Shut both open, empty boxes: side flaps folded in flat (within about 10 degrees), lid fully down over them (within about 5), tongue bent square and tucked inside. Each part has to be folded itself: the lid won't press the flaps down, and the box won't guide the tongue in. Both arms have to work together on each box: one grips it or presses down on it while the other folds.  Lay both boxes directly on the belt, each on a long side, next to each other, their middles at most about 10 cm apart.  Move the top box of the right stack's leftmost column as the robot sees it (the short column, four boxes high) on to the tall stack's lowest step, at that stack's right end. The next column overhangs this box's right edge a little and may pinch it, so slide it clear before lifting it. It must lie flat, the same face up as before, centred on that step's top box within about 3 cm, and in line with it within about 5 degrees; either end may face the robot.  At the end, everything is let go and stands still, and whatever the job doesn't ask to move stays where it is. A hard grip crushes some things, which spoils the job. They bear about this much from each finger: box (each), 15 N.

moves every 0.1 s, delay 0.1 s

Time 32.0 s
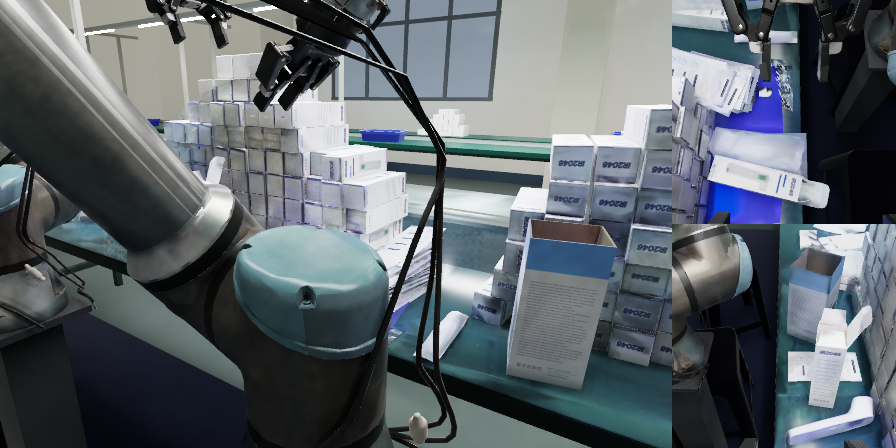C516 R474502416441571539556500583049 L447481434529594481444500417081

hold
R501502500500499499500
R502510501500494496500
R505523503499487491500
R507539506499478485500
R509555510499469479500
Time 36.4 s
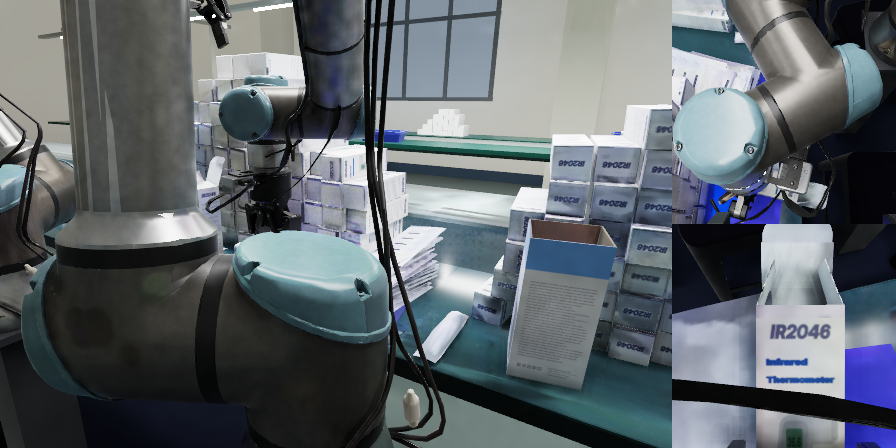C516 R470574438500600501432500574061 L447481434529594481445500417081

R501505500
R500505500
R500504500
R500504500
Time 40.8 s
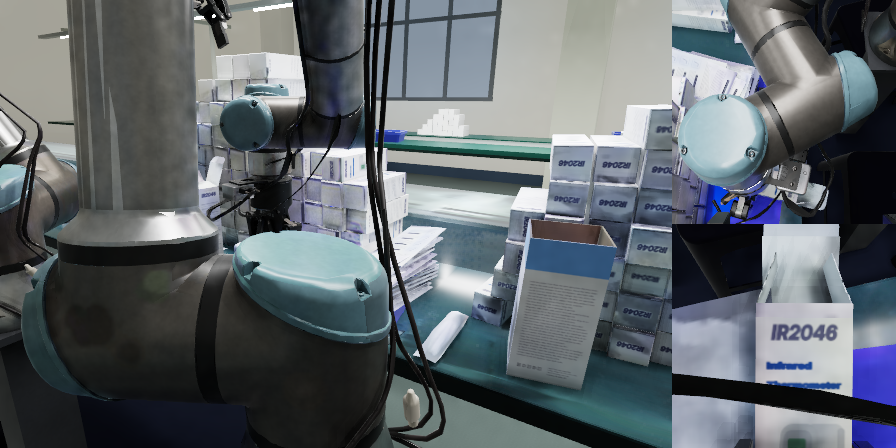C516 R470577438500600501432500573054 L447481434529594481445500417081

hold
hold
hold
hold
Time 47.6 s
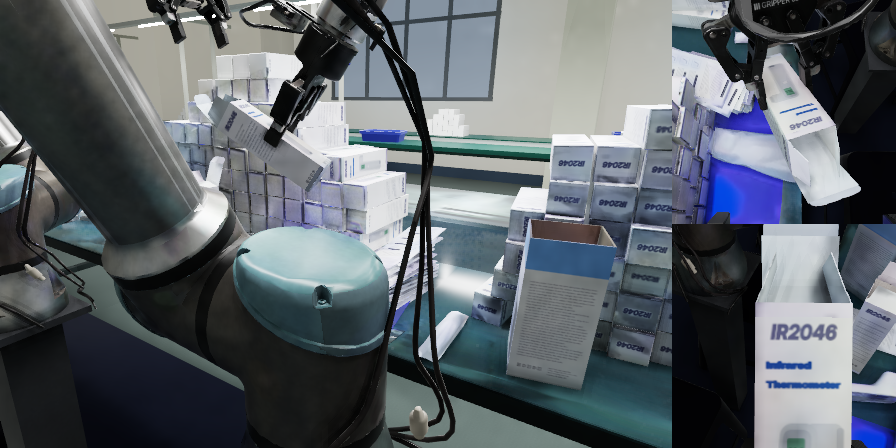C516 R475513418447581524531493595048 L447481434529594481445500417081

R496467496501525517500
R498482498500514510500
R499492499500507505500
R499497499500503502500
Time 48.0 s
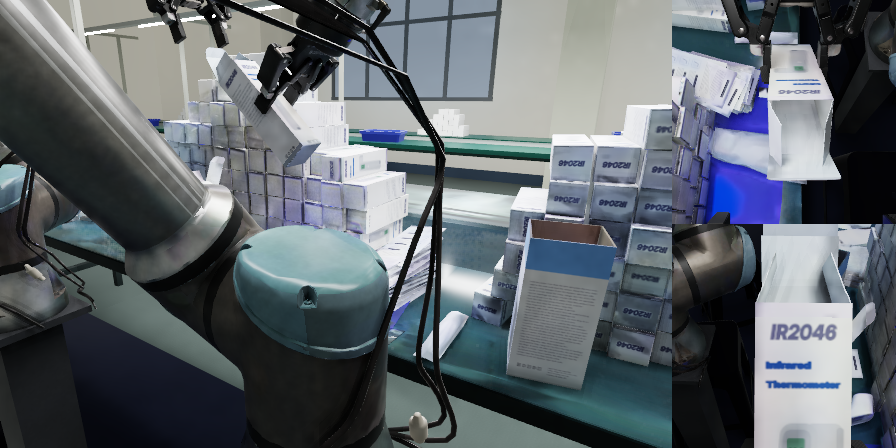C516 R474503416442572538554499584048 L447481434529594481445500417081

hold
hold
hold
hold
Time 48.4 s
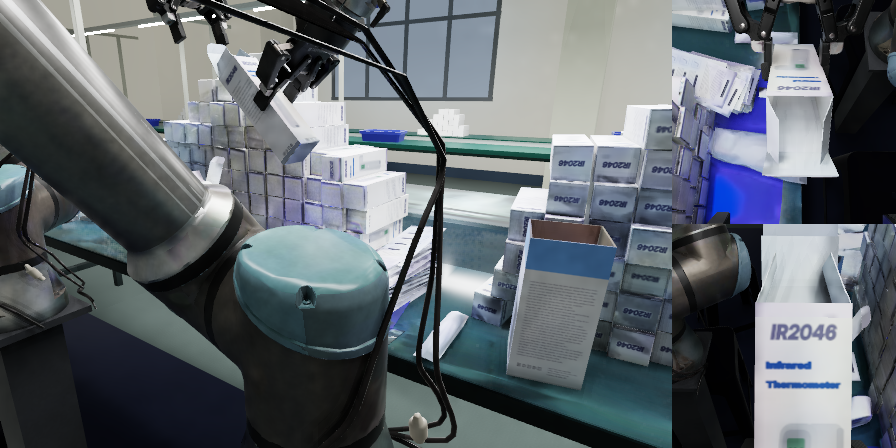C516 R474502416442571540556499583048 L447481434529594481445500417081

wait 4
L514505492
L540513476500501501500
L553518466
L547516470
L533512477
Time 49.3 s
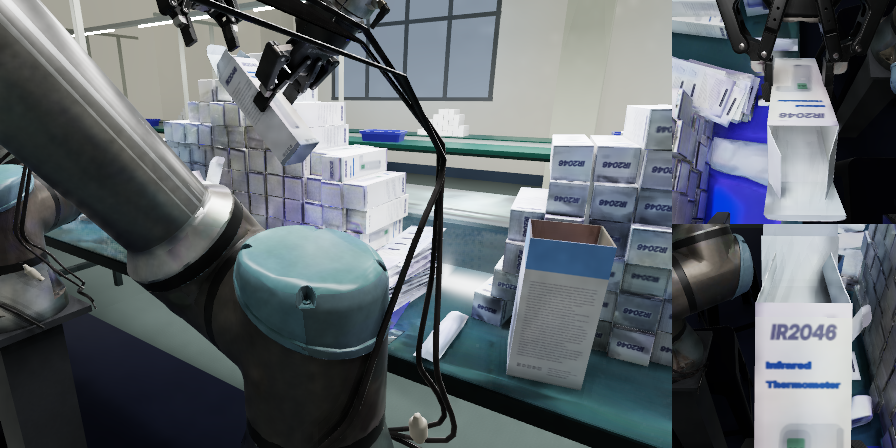C516 R474502416442571540556500583048 L454483430528594481444500417081

L519507486
L509504493
L504502497
L502501498
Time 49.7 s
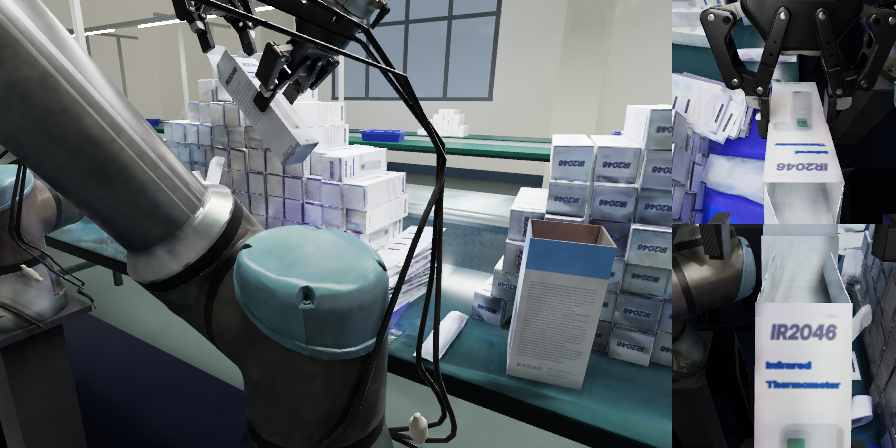C516 R474502416442571540556500583048 L460485426528594481444500417081

hold
hold
hold
L500500501500500500460
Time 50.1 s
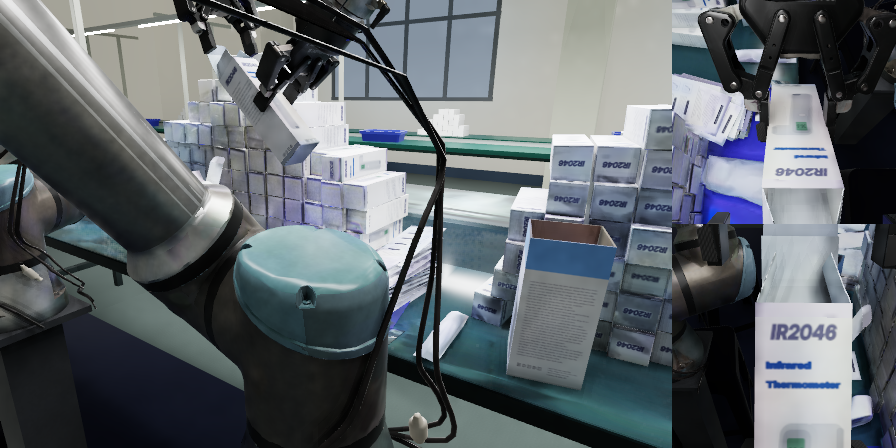C516 R474502416442571540556499583048 L461485425528594481444500417081

L499500501500500500460
L499500501500500500460
hold
L499500501500500500460
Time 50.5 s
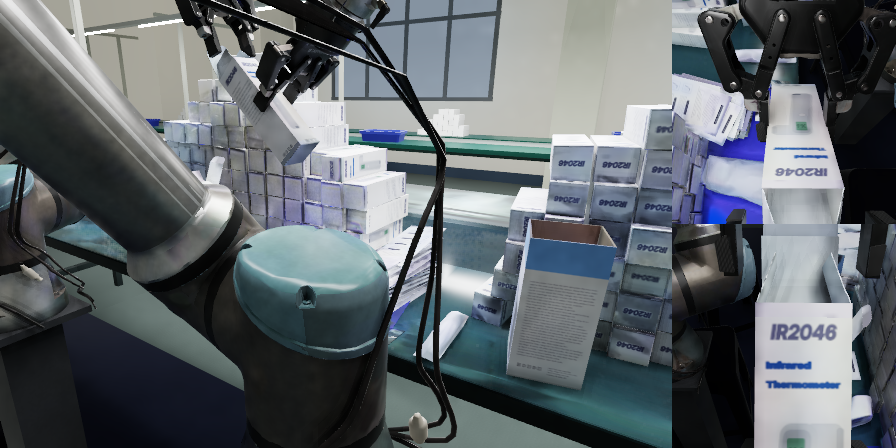C516 R474502416442571540556499583048 L461485426528594481444500417058

L500500500500500500469
L500500500500500500478
L500500500500500500478
L500500500500500500492
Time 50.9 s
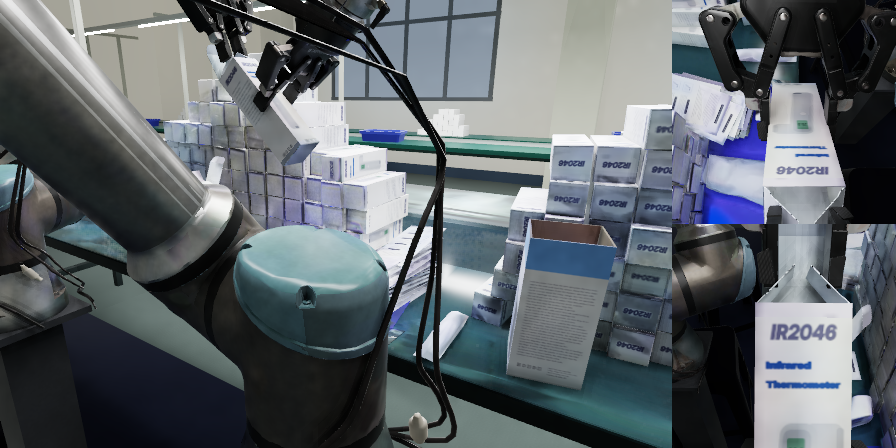C516 R474502416442571540556500583048 L460485426528594481444500417024

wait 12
L501501499
hold
L501501499
L502501499
L502502499
L502502499
L502502499
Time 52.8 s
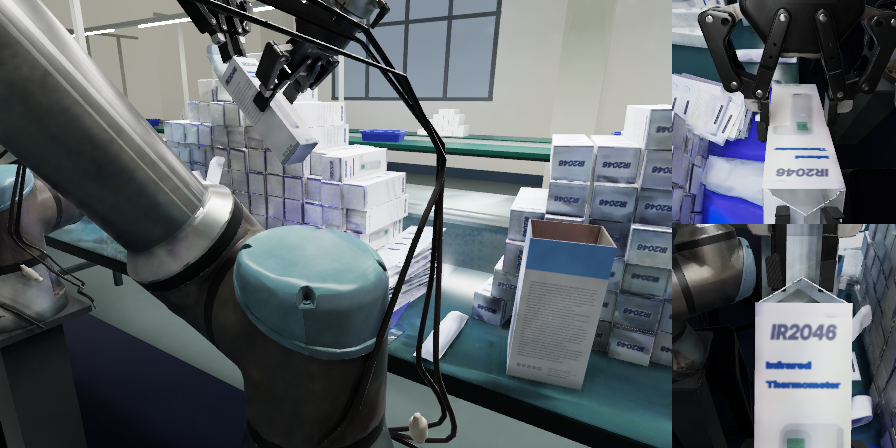C516 R474502416442571540556499583048 L461486425528594481444500417019

L501502499
L501502499
L501502499
L501501499
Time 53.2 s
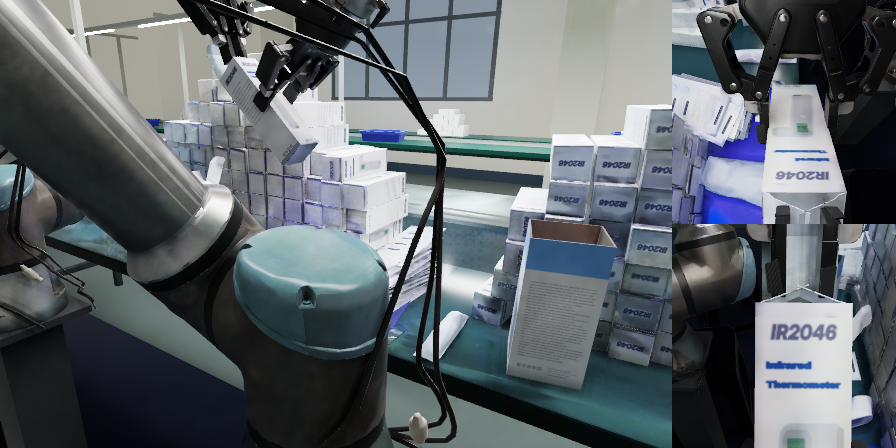C516 R474502416442571540556499583048 L461486425528594481444500417019

L501501499
L501501499
L502502499
L502502499
L502502499
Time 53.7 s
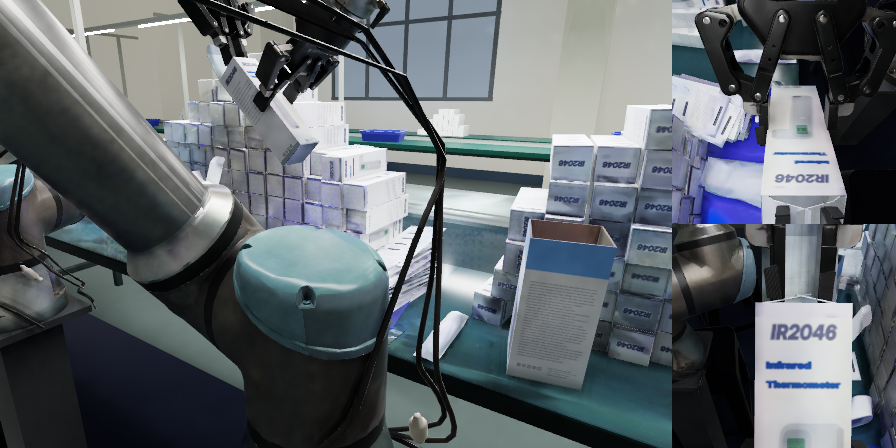C516 R474502416442571540556499583048 L461487425528594481444500417019

L501502499
hold
L501501500
L501501500
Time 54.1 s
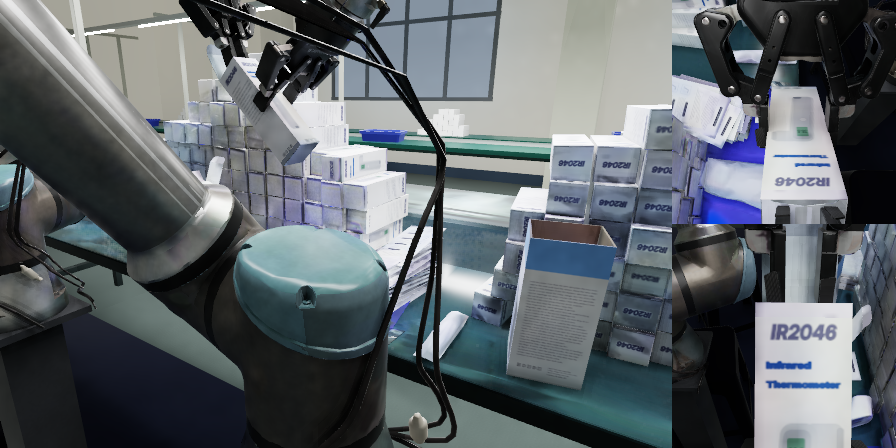C516 R474502416442571540556499583048 L462487425528594481444500417019

L500500500
hold
L499499500
L498499501
L498498501
L497498502
L497497501
L495491503
L493485505
L482466512499500497486
L472449519497500495486
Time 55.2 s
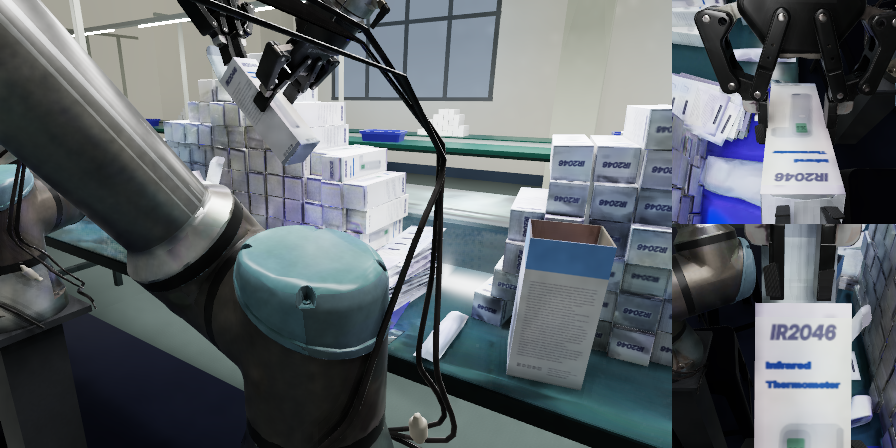C516 R474502416442571540556499583048 L461486425528594481444499417019

L473456518497500495486
L476469515497500495490
L483484511498500496500
L488495508499500497500
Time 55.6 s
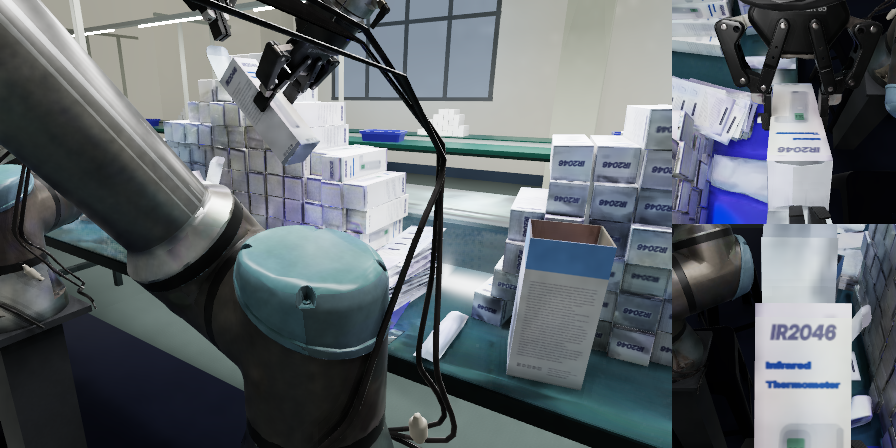C516 R474502416442571540556499583048 L455476429531593479444500417005

L491501506
L493504505499500498500
L494505504
L495504503
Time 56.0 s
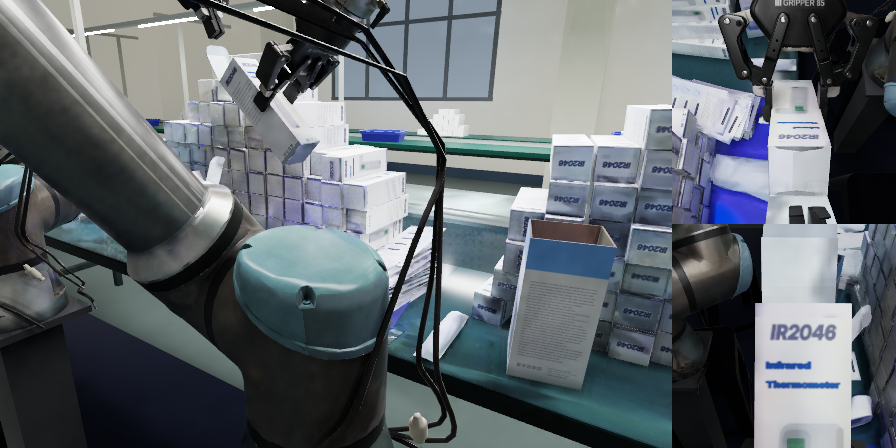C516 R474502416442571540556499583048 L453476431533592478444500417005

L497504501
L498504500
L500504500
L500504499
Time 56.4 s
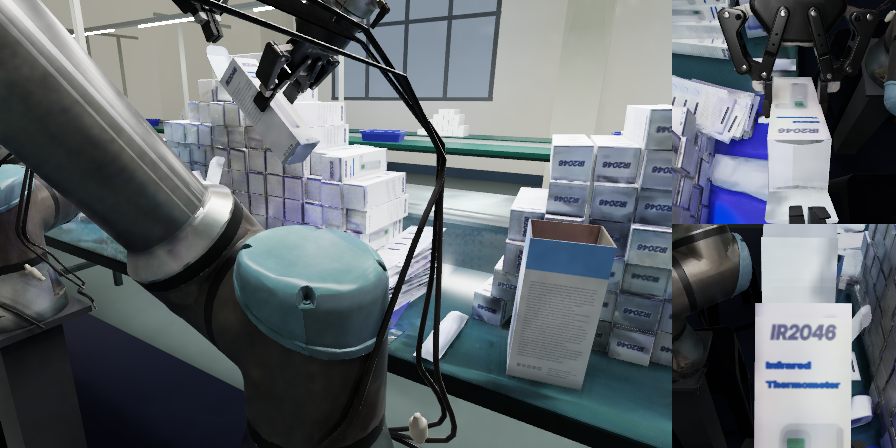C516 R474502416442571540556499583048 L452477431533591477444500417005

L501503499
L501503499
L501503499
L501503499
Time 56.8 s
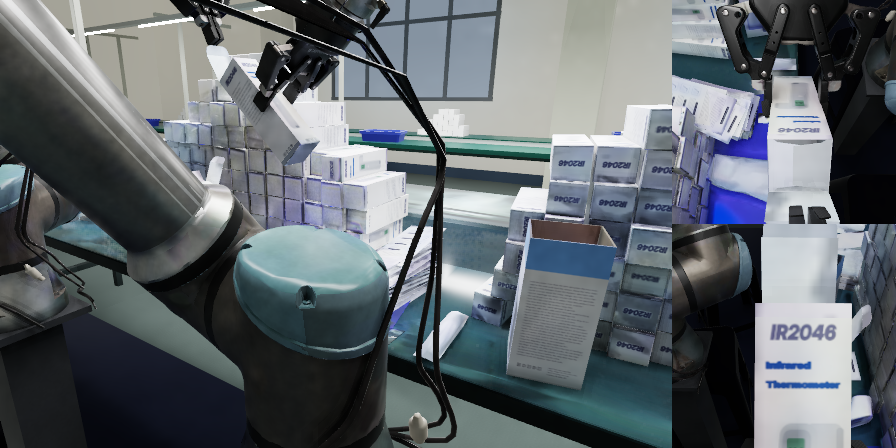C516 R474502416442571540556499583048 L453478431533591477444500417005

L501503499
L501503499
L501503499
L501503499
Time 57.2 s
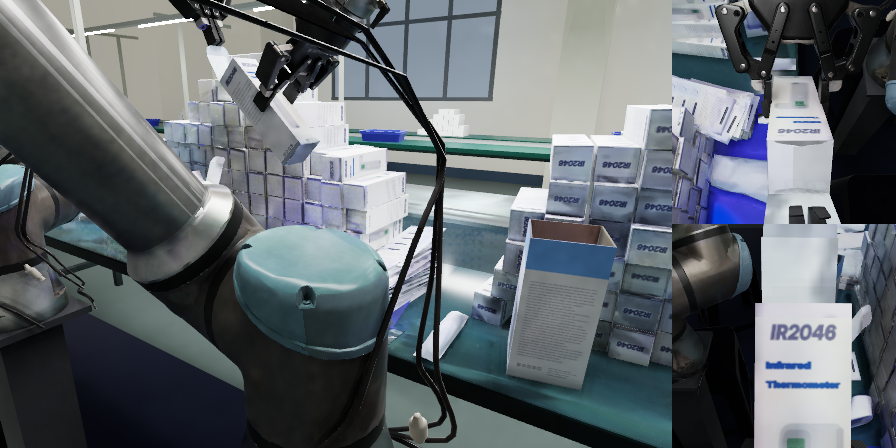C516 R474502416442571540556499583048 L453479431533591477444500417005

L500503499
L500503499
L500502500
hold
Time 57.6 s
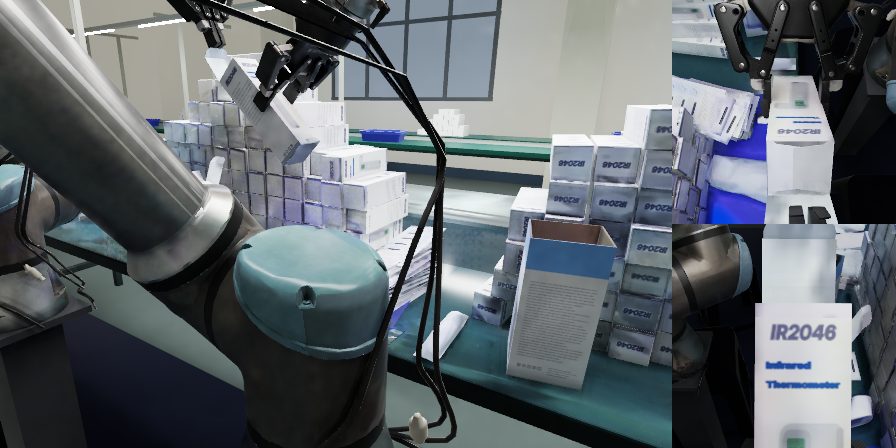C516 R474502416442571540556499583048 L453480430533591477444500417005

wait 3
L500500500
hold
L500501500
L501501500
L501502499
L501502499
L501502499
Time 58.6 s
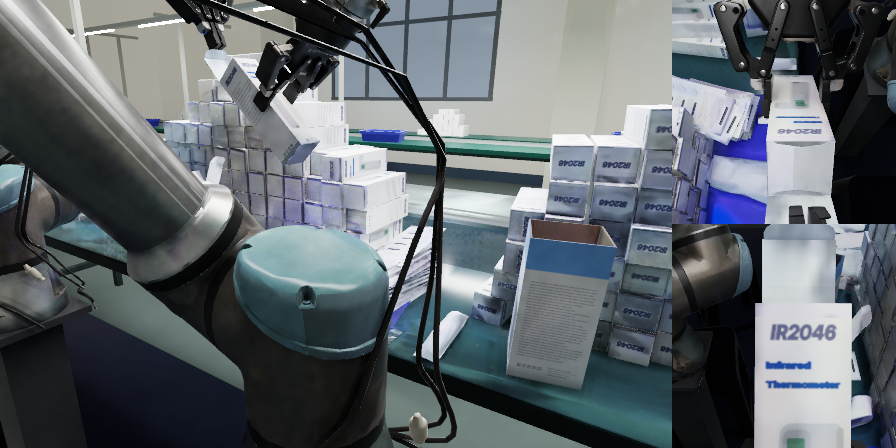C516 R474502416442571540556499583048 L453481430534591477444500417005

L501502499
L501502499
L501502499
L501502499
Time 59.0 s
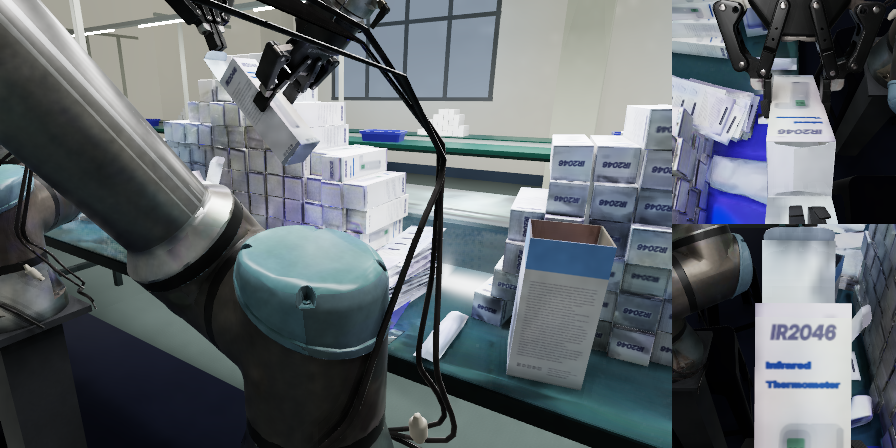C516 R474502416442571540556499583048 L454481430534591477444500417005

L501502499
L501502499
L501502500
L500502500
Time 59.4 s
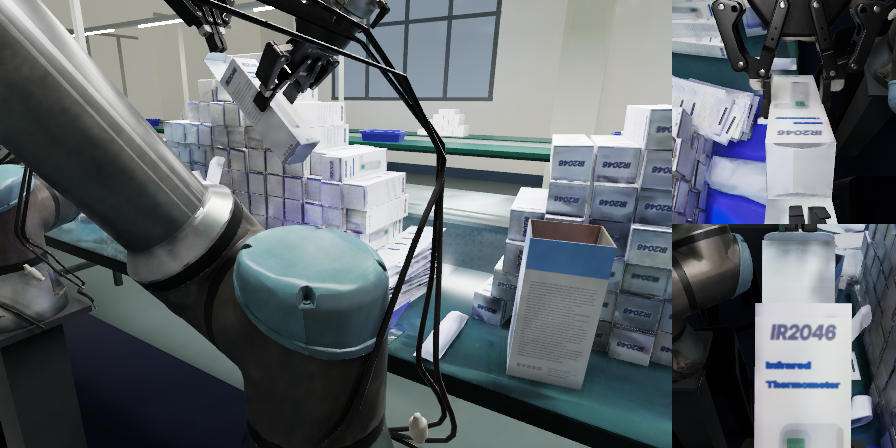C516 R474502416442571540556499583048 L454482430534591477444500417005

L500502500
hold
hold
hold
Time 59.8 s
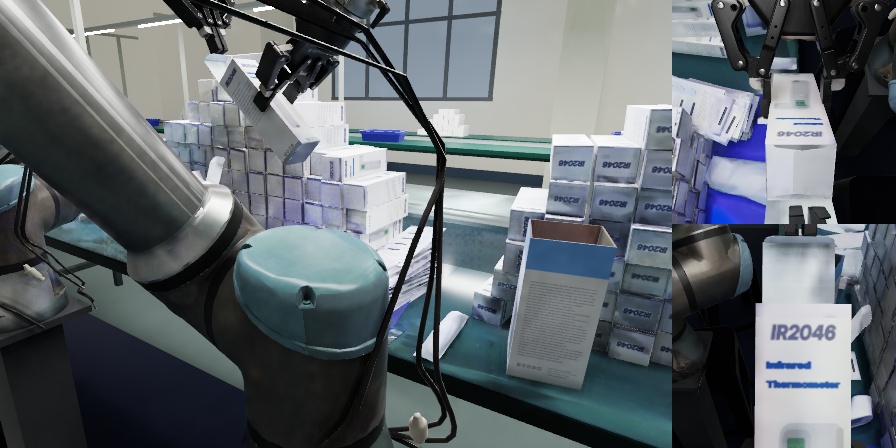C516 R474502416442571540556499583048 L454482430534591477444500417005

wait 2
L498494501
L496489503
L492493505
L489498508
L487504509
L485509510
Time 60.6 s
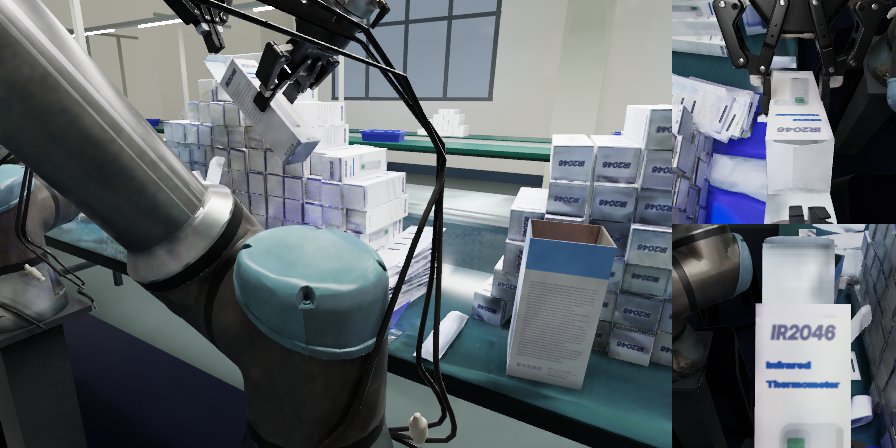C516 R474502416442571540556499583048 L452481431534591477444500417005

L484512511
L483514511
L483514511
L491515506
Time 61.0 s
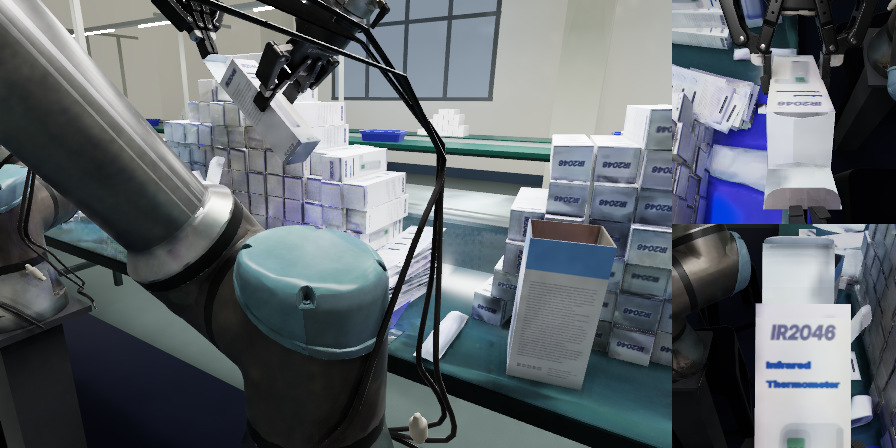C516 R474502416442571540556499583048 L449484433534591477444500417005

L499515501
L504514497
L512505492
L517497489
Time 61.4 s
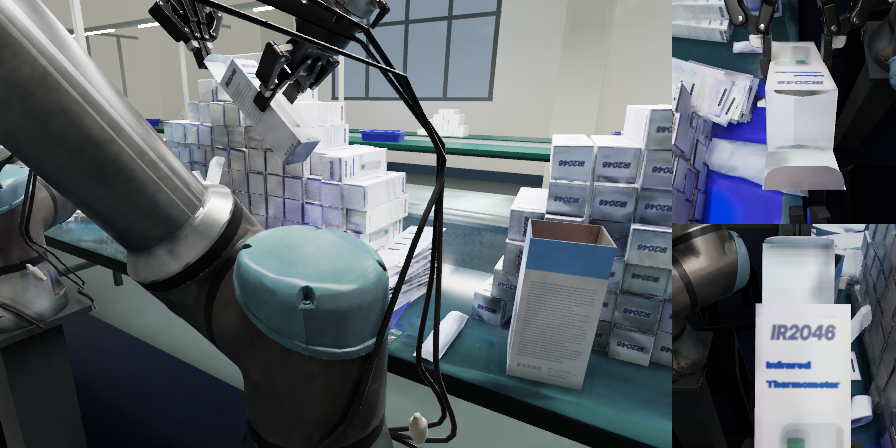C516 R474502416442571540556499583048 L448487434534591477444500417005

L519493487
L520492488
L518492489
L517493490
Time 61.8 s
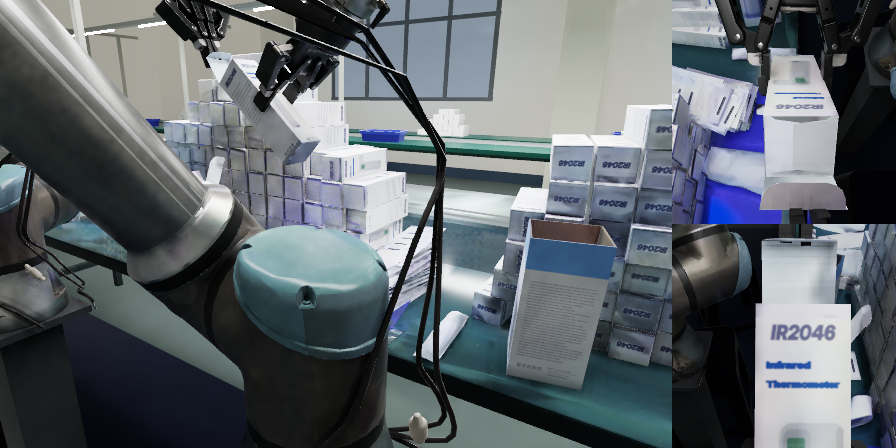C516 R474502416442571540556499583048 L452486431534591477444500417005

L515494491
L513495492
L511495493
L510497493
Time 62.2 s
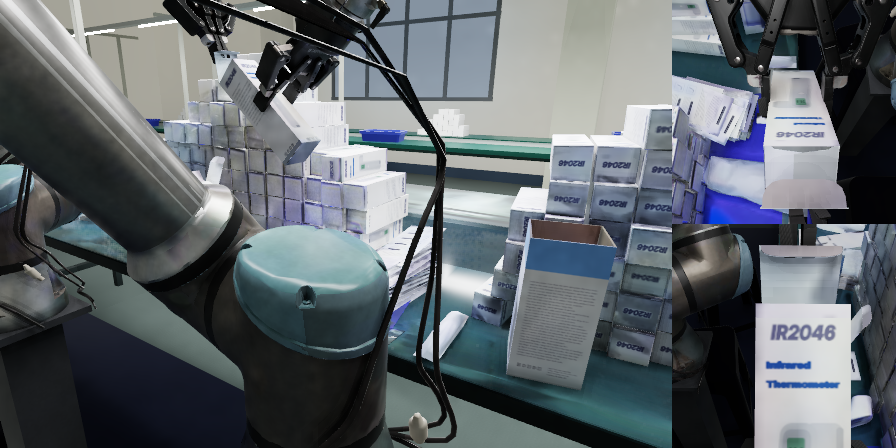C516 R474502416442571540556499583048 L455485429534591477444500417005

L509499494
L509500495
L508501495
L508501496
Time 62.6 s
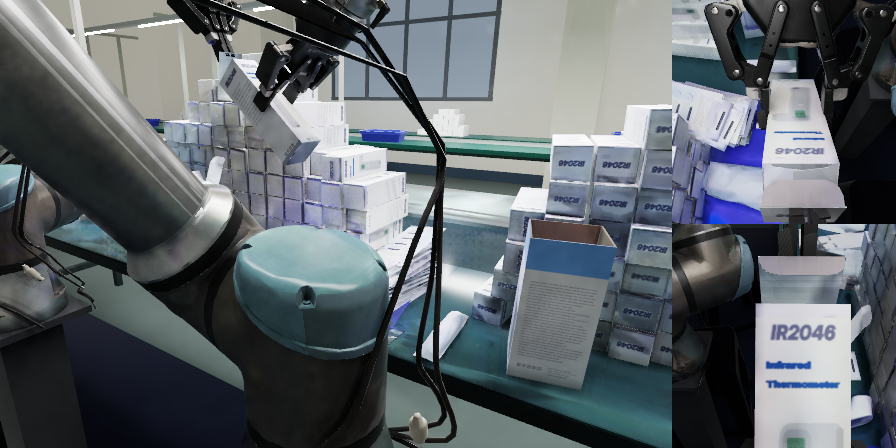C516 R474502416442571540556499583048 L457485428534591477444500417005

L507501496
L506501496
L506501497
L505501497
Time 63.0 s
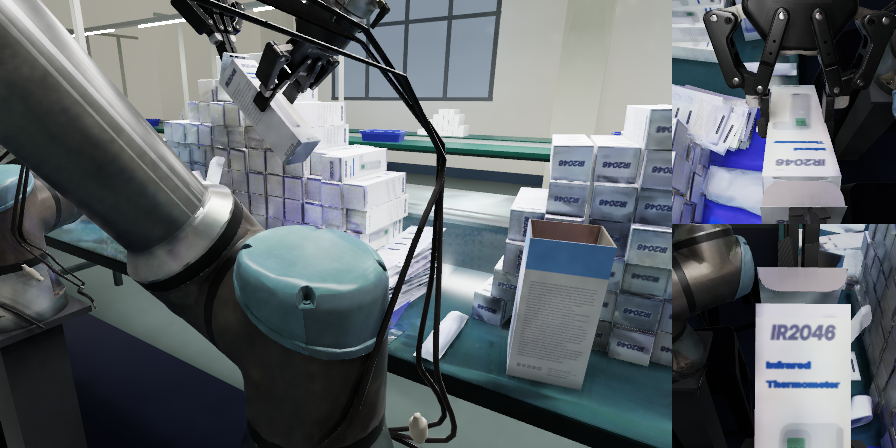C516 R474502416442571540556499583048 L459485427534591477444500417005

L505501498
L504501498
L504501498
L504501498
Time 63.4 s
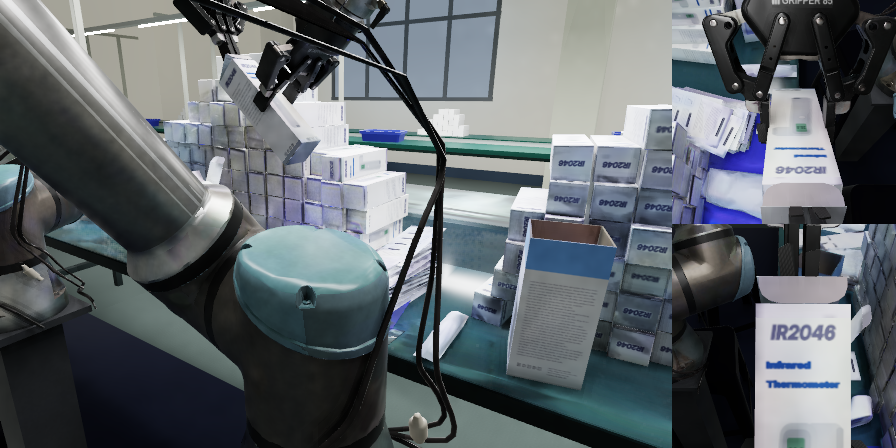C516 R474502416442571540556499583048 L460485426534591477444500417005

L504502498
L504502498
L504502497
L504502497
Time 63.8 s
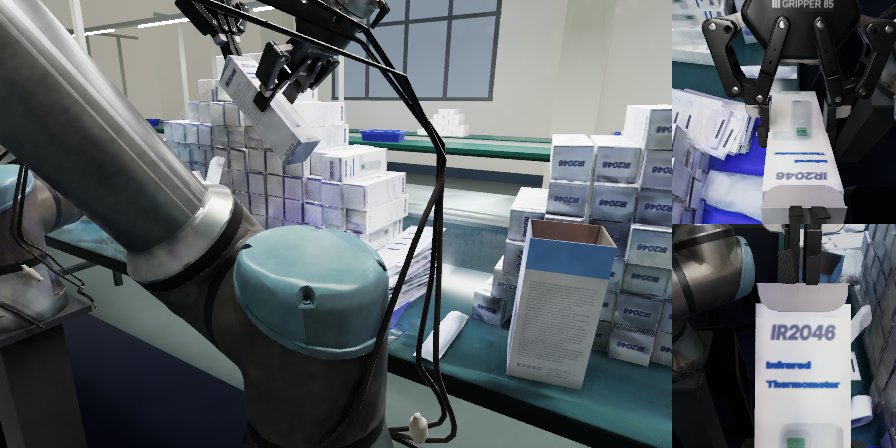C516 R474502416442571540556499583048 L461485426534591477444500417005

L504502497
L503501498
L503501499
hold
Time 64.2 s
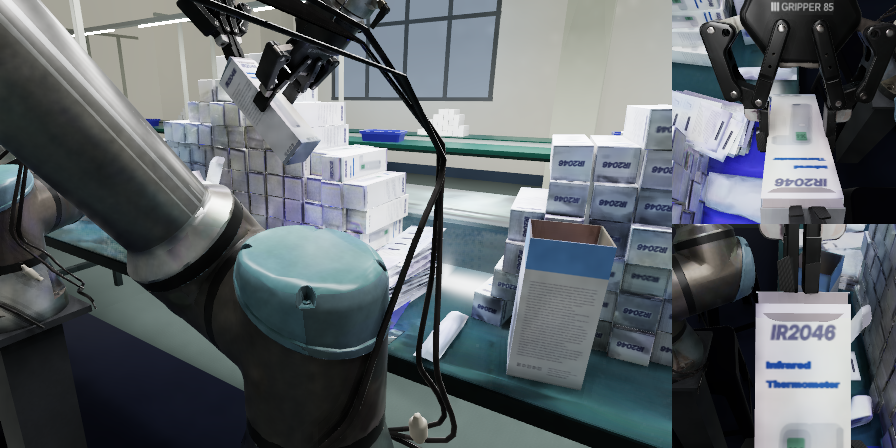C516 R474502416442571540556499583048 L461486425534591477444500417005

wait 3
L501501499
hold
hold
L501502499
L501502499
L501502499
L501502499
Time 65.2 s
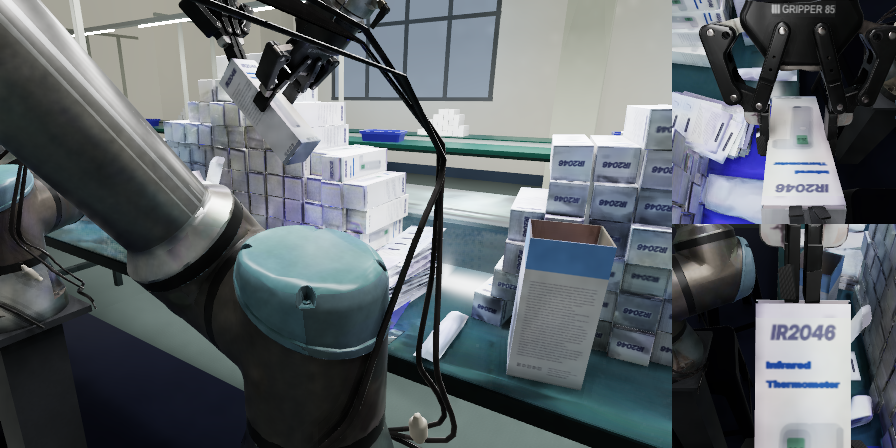C516 R474502416442571540556499583048 L462486424534591477444500417005

L501502499
L501502499
L501502499
L500500500
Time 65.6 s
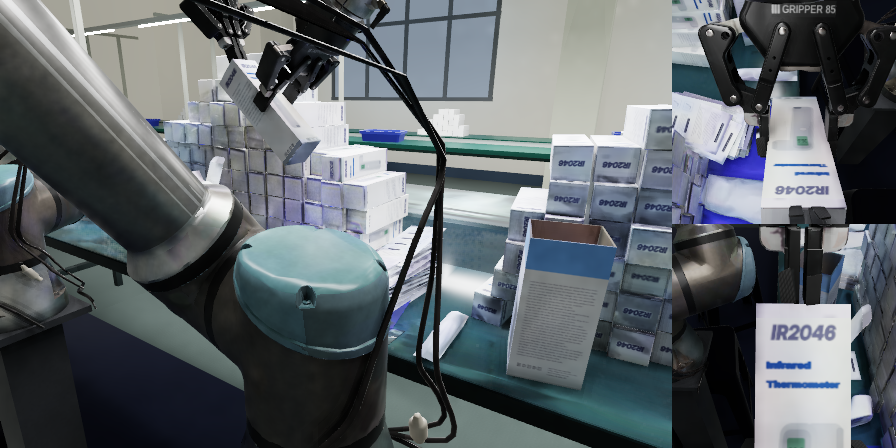C516 R474502416442571539556500583048 L462487424534591477444500417005

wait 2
L498499501
L498498501
L497497502
L497496502
L498496502
L486486510501500501500
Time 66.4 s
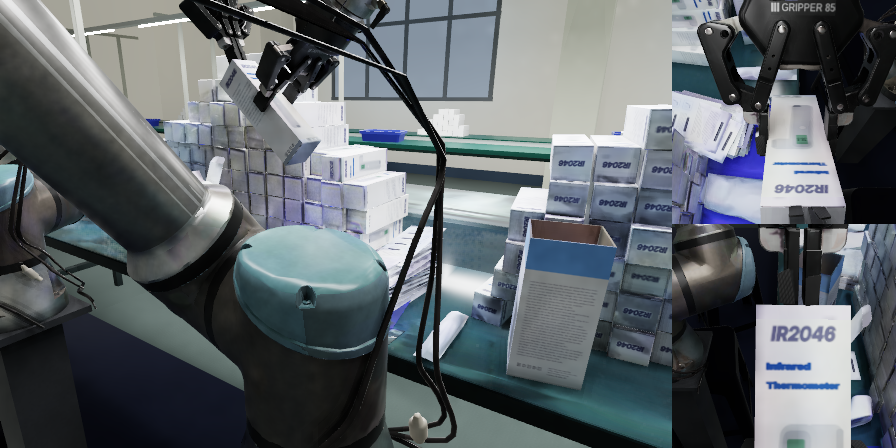C516 R474502416442571540556499583048 L462487424533591477444500417005

L473476518
L471476519501500502500
L473479518
L479484514501500502500
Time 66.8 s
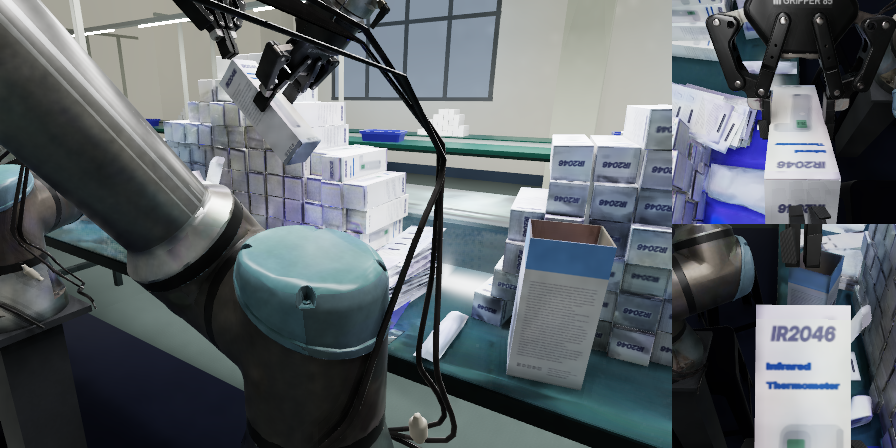C516 R474502416442571540556499583048 L458483427532592478444500417005

L484489511
L487491508501500502500
L489493507
L491494506
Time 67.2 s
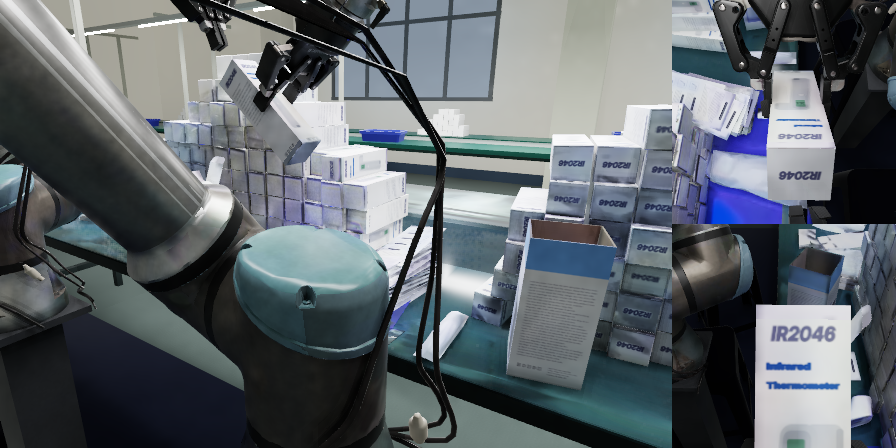C516 R474502416442571540556499583048 L454480430531593479444500417005

L492495506
L492495505501500501500
L493495504
L493496504
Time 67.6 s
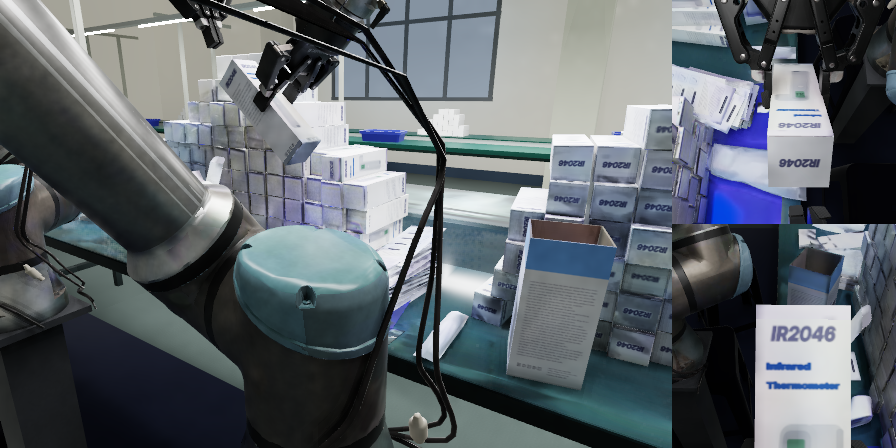C516 R474502416442571540556499583048 L452479431530593479444499417005

L494496504
L495496504
L495496503
L495496503
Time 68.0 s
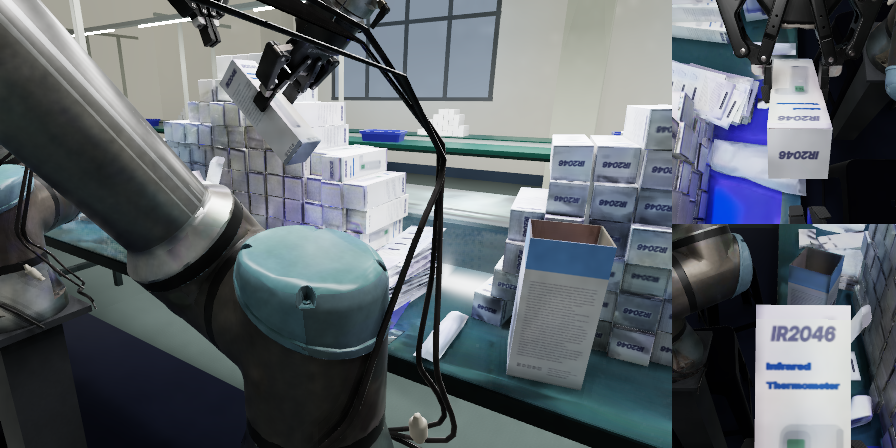C516 R474502416442571540556499583048 L451479432529593480444500417005

L495496503501500500500
L495497503
L496497503
L496497503
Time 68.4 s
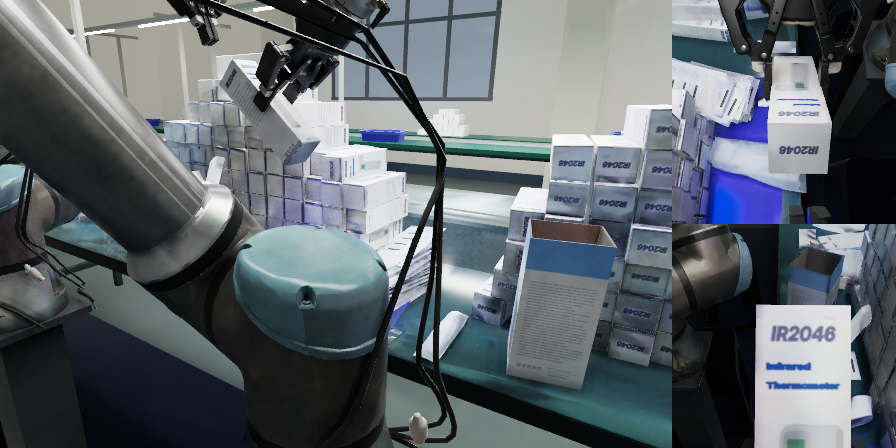C516 R474502416442571540556499583048 L450478433529594480444500417005

L496497503
L496497503501500501500
L495497503
L496497503
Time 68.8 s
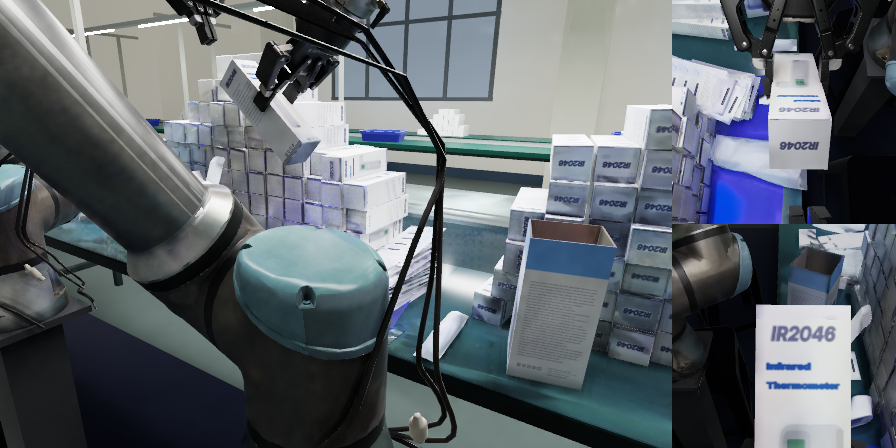C516 R474502416442571540556499583048 L449478433529594481444500417005

L497497502
L498498501
L498498501
L499498501
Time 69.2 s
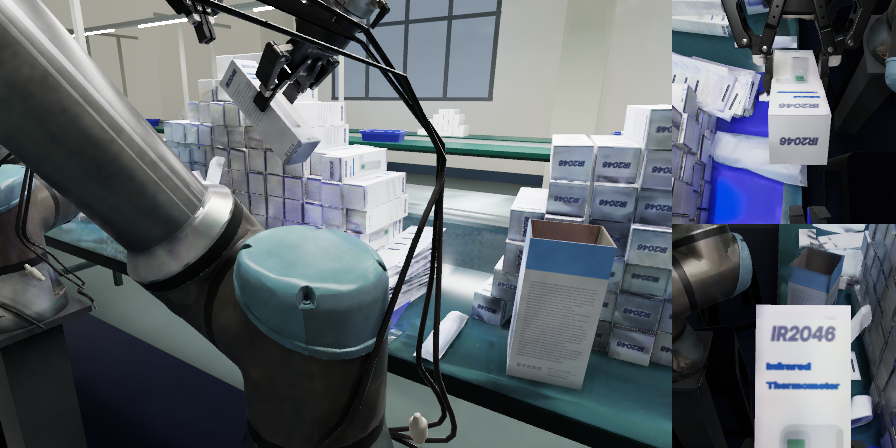C516 R474502416442571540556499583048 L449477434528594481444500417005

L499498501
hold
hold
hold
hold
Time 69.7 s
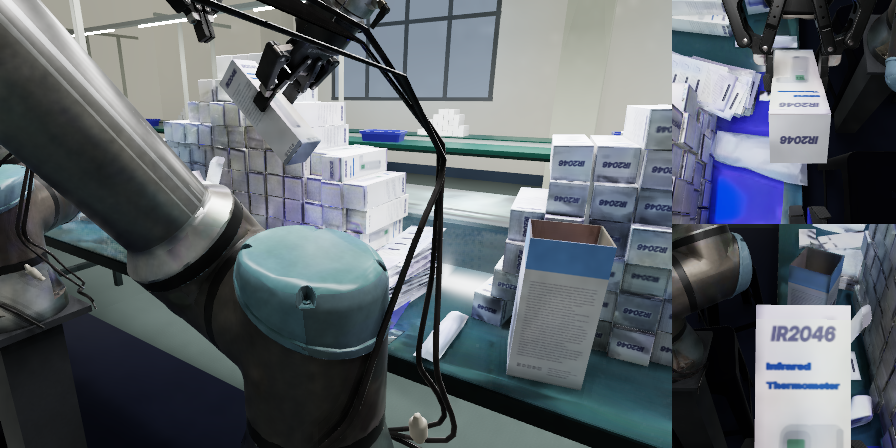C516 R474502416442571540556500583048 L448477434528594481444500417005

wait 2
R504500502
R516498508498500498500
R534497516496499495500
R557496527494499491500
R580497539491499488500
R603501550489498485500
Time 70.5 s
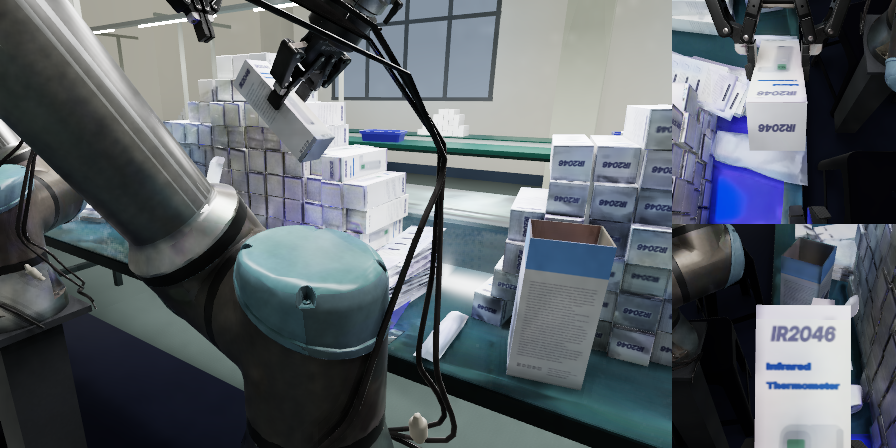C516 R481502419444574537555500583048 L448477434528594481444500417005

R624508561487499482500
R601509550490499485500
R613517556489499483500
R624527562489499482500
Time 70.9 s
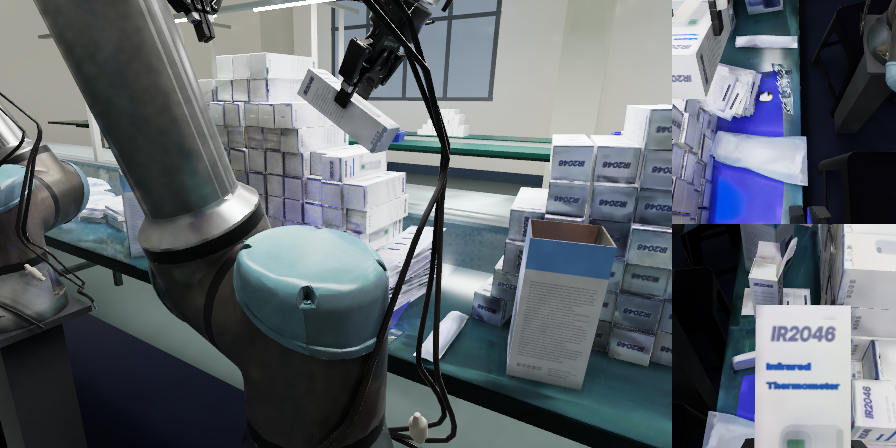C516 R506503431454584529554501584048 L448477434528594481444500417005

R600524550491500486500
R613533557490500484500
R620542560490501483500
R596536548492501486500
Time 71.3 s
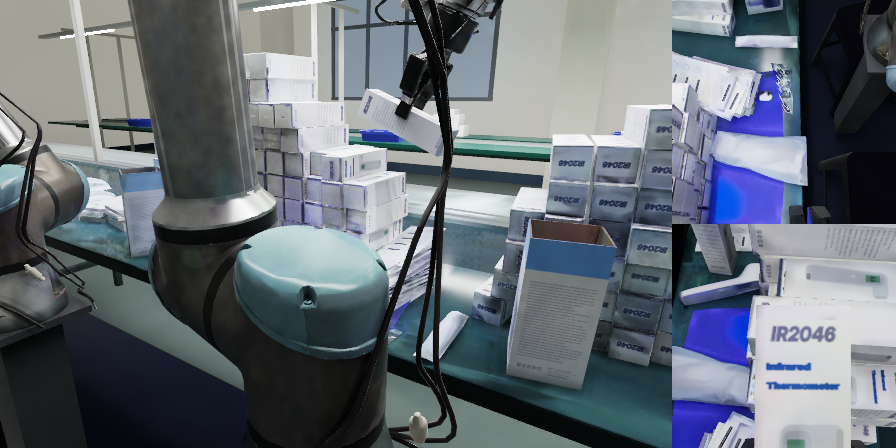C516 R533508444465591521554501584048 L448477434528594481444500417005

R603543551491501485500
R601548550491501485500
R600552549491501485500
R590550544492501487500
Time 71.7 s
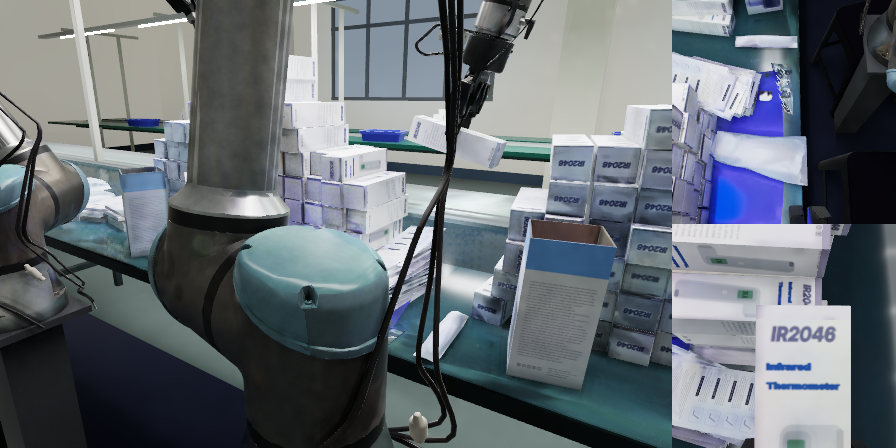C516 R558519457477596514555501583048 L448477434528594481444500417005

R570541534494501490500
R546528523496501493500
R527517513498500496500
R514509507
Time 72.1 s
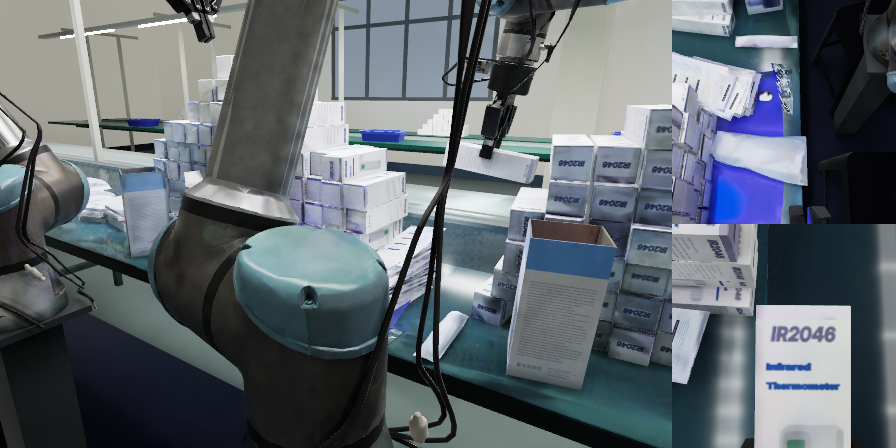C516 R576529465486599509556500583048 L448477434528594481444500417005

R507504504
R504502502
R502501501
hold
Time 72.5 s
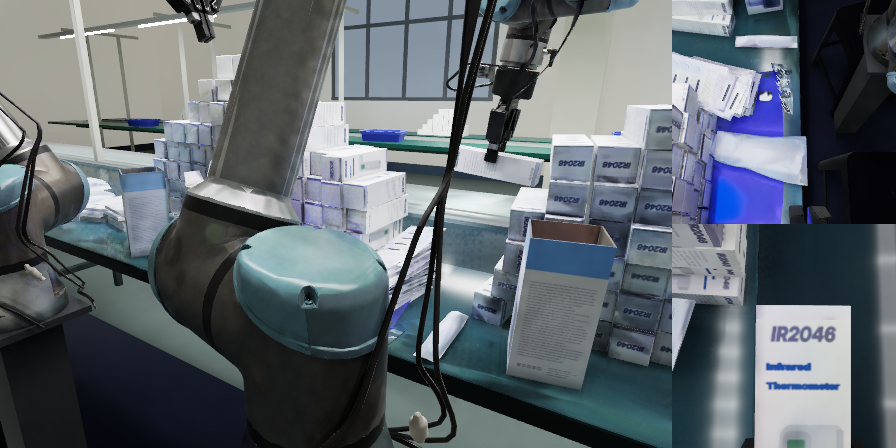C516 R579530466487599508556500583048 L448477434528594481444500417005

hold
R500512510499500499500
R497544534497500496500
R489585564494500493500
R478624587493500490500
